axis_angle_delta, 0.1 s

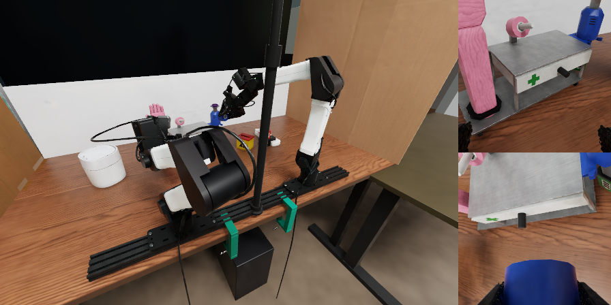R 381 -56 229, 52 49 -70, 15 -86 -49, 42. L 282 214 213, 87 -44 -21, -45 -90 0, 76. Camera -386 284 528, 77 -37 -51, -43 -90 0

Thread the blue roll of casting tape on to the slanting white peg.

right position: 3.1 6.1 -0.5; rotation: 0.43 0.37 -0.82 11.0; gripper: 3.5
left position: 0.0 0.0 0.0; rotation: -0.14 0.10 -0.98 0.1; gripper: 7.6
